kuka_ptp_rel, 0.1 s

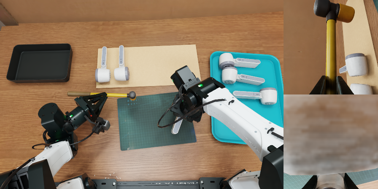R joints 29 95 63 -54 -4 52, 258 -94 78, 2 10 -99, -39 -91 -10, 21. L joints 16 82 14 47 61 101, 308 185 142, 68 -71 -17, -22 2 -98, 13. Camera 65 39 801, 35 2 -94, -1 -100 -2

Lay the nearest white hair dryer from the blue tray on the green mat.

R: PTP_REL {A1 0.90, A2 0.40, A3 -0.29, A4 0.92, A5 0.12, A6 2.17}
R: GRIP(0.0)
L: GRIP(0.0)
